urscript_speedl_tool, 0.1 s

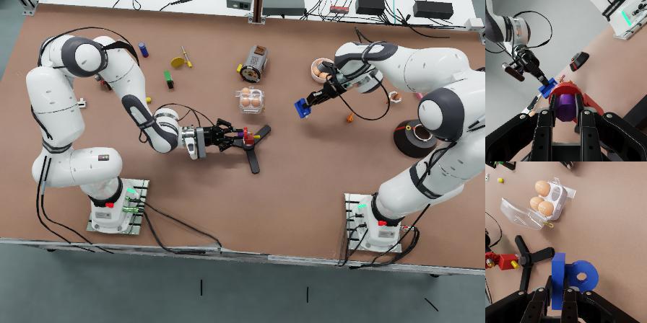R 277 1137 687, -63 77 -13, 68 62 38, 17. L 2 1139 557, 100 -4 5, 6 72 -69, 26. Camera 1276, 1 93 36, 100 -1 0

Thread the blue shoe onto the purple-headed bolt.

speedl(in_tool([-0.046, -0.072, 0.038, 0.32, 0.12, 0.13]), a=5) # right
rq_move(253) # right
speedl(in_tool([0.000, 0.000, 0.000, 0.00, 0.00, 0.00]), a=5) # left
rq_move(254) # left
